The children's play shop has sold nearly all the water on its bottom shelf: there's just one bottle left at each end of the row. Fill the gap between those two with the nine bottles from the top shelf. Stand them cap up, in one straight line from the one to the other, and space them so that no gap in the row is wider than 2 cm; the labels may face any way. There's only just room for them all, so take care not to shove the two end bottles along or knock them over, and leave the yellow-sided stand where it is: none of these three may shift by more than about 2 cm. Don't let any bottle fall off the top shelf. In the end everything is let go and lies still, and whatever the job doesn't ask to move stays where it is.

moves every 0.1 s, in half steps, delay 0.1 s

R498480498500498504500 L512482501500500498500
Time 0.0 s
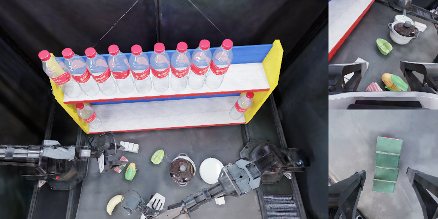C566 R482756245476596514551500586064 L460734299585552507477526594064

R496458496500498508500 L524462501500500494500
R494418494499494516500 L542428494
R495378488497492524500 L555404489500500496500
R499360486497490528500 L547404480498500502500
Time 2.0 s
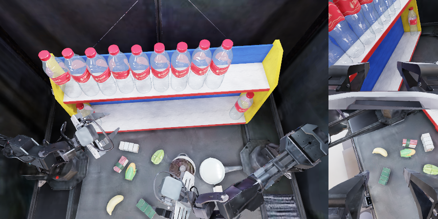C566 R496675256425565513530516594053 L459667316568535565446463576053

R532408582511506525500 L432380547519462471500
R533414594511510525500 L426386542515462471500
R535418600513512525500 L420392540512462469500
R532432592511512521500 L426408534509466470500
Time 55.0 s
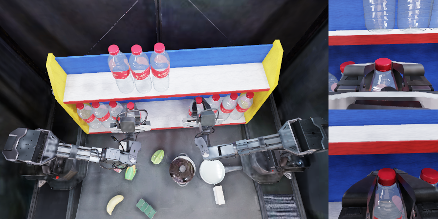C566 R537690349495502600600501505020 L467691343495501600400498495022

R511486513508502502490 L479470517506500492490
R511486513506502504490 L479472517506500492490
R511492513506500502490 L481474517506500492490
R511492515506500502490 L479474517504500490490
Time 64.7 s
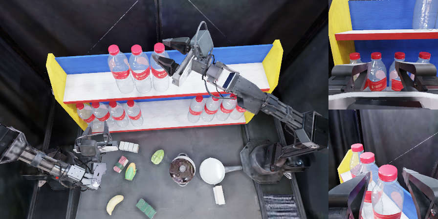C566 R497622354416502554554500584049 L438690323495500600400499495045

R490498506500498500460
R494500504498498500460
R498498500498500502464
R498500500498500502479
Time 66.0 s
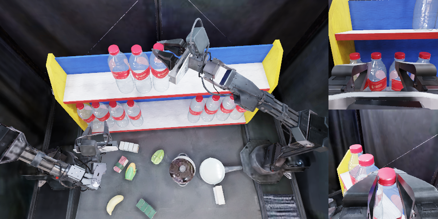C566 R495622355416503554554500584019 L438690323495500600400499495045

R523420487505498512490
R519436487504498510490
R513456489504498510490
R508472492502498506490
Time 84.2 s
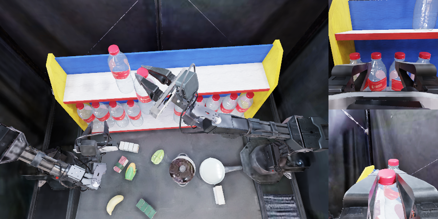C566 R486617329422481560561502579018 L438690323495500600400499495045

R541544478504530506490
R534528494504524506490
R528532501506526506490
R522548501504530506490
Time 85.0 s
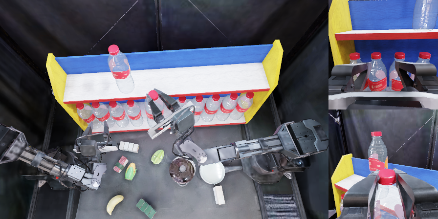C566 R493637325446480582583503556018 L438690323495500600400499495045

R514546495506526504490
R516548493504528506490
R516534493504522504490
R516536493504522506490
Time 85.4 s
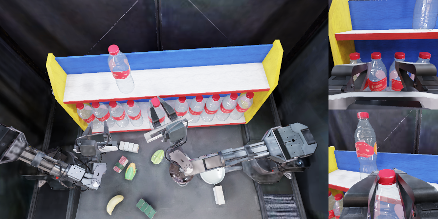C566 R494649325461481590591502540018 L438690323495500600400499495045

R518544495504526508490
R512530495504520506490
R514530495504520506490
R516534495504522510490
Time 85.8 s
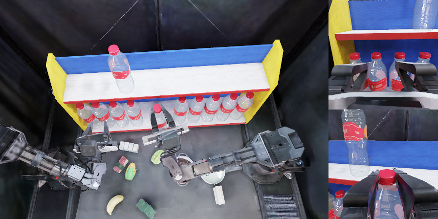C566 R496660325474481595596501527018 L438690323495500600400499495045

R514524493504516508490
R512528495504516508490
R514536495504518510490
R512534495504516508490
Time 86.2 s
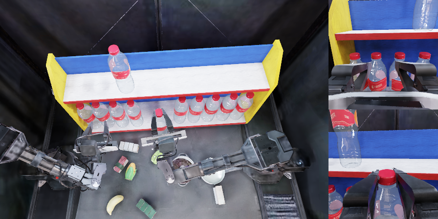C566 R497670325485480597599502515018 L438690323495500600400499495045

R516536505504512508490
R517540517504508508490
R517544521506506506490
R518536545506506502490
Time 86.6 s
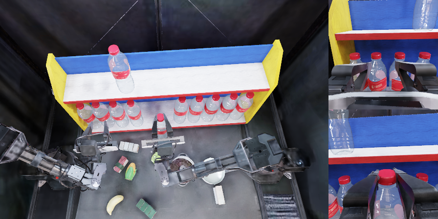C566 R499680326492481598600504509018 L438690323495500600400499495045

R521522565506504504490
R517504555506502504490
R517492557506500502490
R514480551506498504490
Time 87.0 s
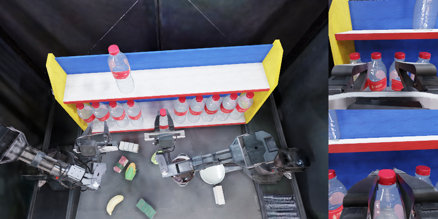C566 R501688335495481598600502505018 L438690323495500600400499495045

R512472539508496506490
R516464537508498508490
R516460535508498508490
R517456531506498510490
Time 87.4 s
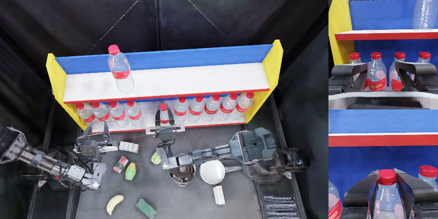C566 R501691342494481598600500506018 L438690323495500600400499495045

R517456525506498510490
R513458519506498510490
R513458515508498508490
R515458515508498510490
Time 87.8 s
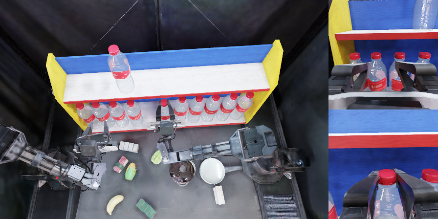C566 R502691347495481598600500506018 L438690323495500600400499495045

R515458517508498510490
R515458519506498510490
R513458511506498508490
R514456507506498508490
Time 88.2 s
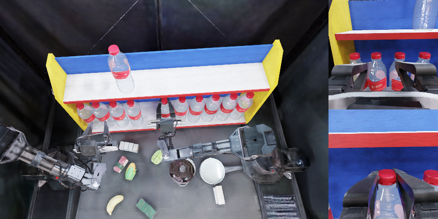C566 R502692350495481598600501506018 L438690323495500600400499495045

R512454501508498508490
R512454499508498508490
R512454499508498510490
R514456499508498510490
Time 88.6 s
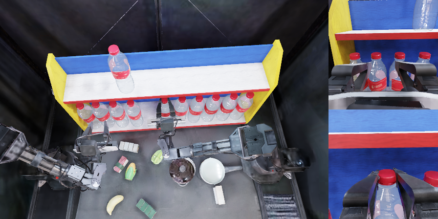C566 R502692350494481598600500506018 L438690323495500600400499495045

R512456499508498508490
R512456499506498508490
R512456499506498508490
R514454499508498510490
R514456499506498510490
R512456499506498508490
R516460501506500510490 L510474502502502500500
R520464503506500510490 L520448505
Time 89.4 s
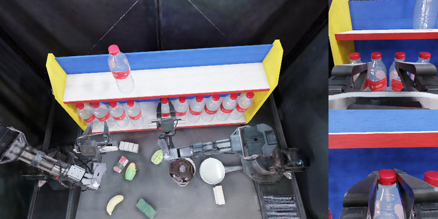C566 R502692350494481598600501506018 L438690323495500600400499495045

R518476505506500508490 L530426509500504498500
R516484505504500506490 L531418512500504496500
R512488505502500504490 L529420511500506496500
R512484503502500504528 L532420510500506496505
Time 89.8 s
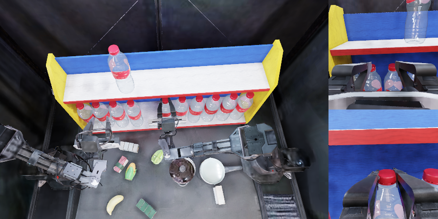C566 R503693350494481598600501506018 L443679324498500600400497498045

R510484502504500504528 L532416510500508496505
R512486503504500504522 L531416512500508496500
R510486500502500504505 L529416511500508496500
R510486500 L529414511500508496500
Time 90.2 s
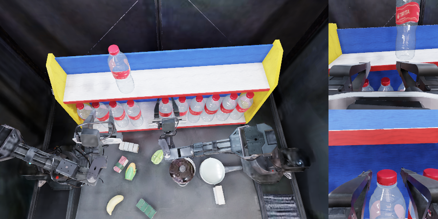C566 R503693350494481598600502506044 L449666325502500600400497502049

R510484498 L529414511500508496500
R511484477 L529414513500508496500
R514482457 L529414515500508496500
R513480445 L529420513502508496500
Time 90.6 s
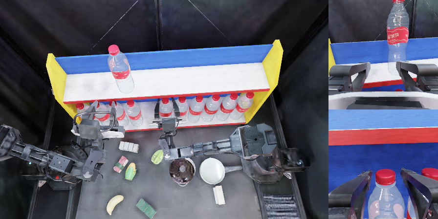C566 R504693350495481598600502505045 L454653327507501600400497507049

R516484427 L529418519502508496500
R526482421 L529418523502508496500
R530484425 L525424523502506496500
R545490432 L521428529500506496500
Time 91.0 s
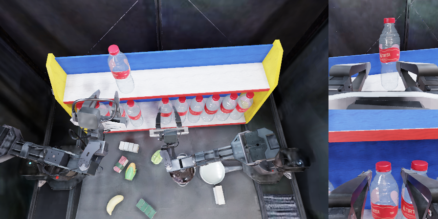C566 R505693338495480598600502506045 L459640329512500599401498512049

R561500441 L518428535
R569504441500500502500 L518428541500504498500
R573508447 L512440543
R578508452 L508448540
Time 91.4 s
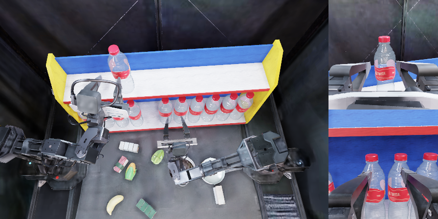C566 R514695328495481598600501505045 L463629335514501599401498514049

R580512456500498500500 L506456540502504498500
R557504473 L503468528
R559502475 L501480514
R571502475 L500488504
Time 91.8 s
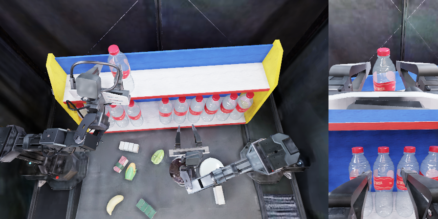C566 R524698321494481598600500506045 L464624341515500599401498515049

R575504472 L500490502
R573494486 L498490502
R572484503 L498490502
R557472525 L498492500
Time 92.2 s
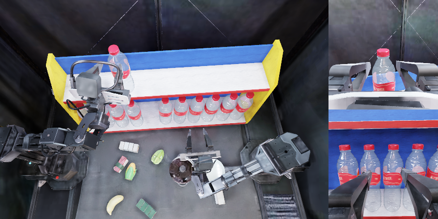C566 R535698318494481598600500506045 L464624341515500599401498515049

R538468534 L498492502
R526468537 L500494502
R517480529 L498492500
R511482525 L496492502
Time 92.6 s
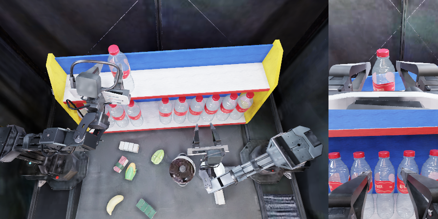C566 R541694322495482598600502506045 L464623341516500599401498516049

R507484522 L498494502
R507484524 L498494502
R507484522 L498494502
R505486518 L498494502
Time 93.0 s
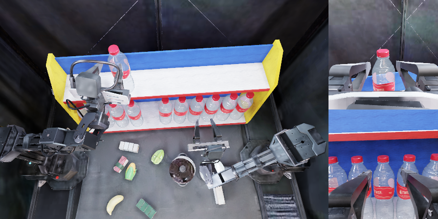C566 R541692325495482598600502506045 L464623341516500599401498516049

R507486518 L498494502
R507486518 L498494502
R507488518 L496494502
R507492512 L496494502
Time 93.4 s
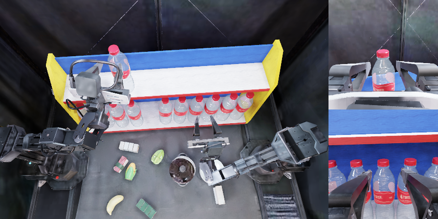C566 R541690328494482598600502506045 L464623341516500599401498516049

R508494506
R506496504 L498498502
R508496504 L498498500
R508496502
R508496502
R508498504
R506498502
R506498502
R506498502
R506498502
R506498502
R506498502
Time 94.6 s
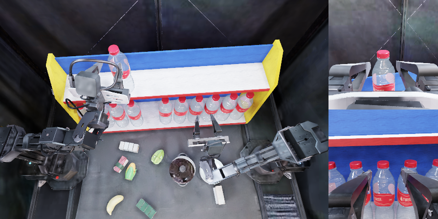C566 R541689329494481598600502506045 L464623341516500599401498516049

R504496502
R504498502
R504498502
R504498502
R504498502
hold
R504500500
R504498502
R504498502
R504498502
R504500502
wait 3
L501500518
L504500536
L504500550
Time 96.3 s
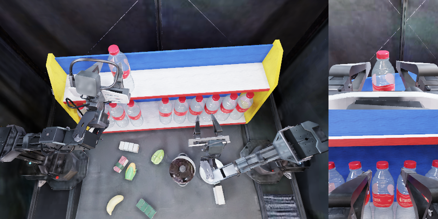C566 R541689329494481598600501506045 L465623343516500599401498516049

L503498552
L506502544
L510504539
L510504533
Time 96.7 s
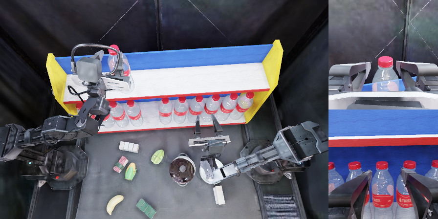C566 R542689329494481598600501506045 L464622351516499599401499516049

L511504529
L509504516500500500460
L506504508500500500460
L506506502498500500463
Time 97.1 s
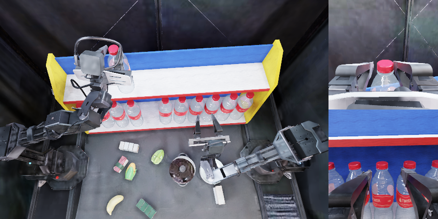C566 R542689329494481598600501506045 L465622355516499599401499516032

L504504502498500500475
L504506504500498500477
L504506502500500502477
L504506502500500502478
L504502502
L502496502
L498484502500500500490
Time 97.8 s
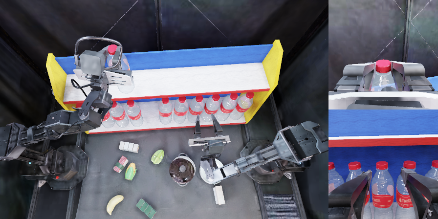C566 R542689329494481598600501506045 L466622355516500599401499516023

L494472502502500498490
L490458500504500496490
L486450501506498494490
L490462502504498496490
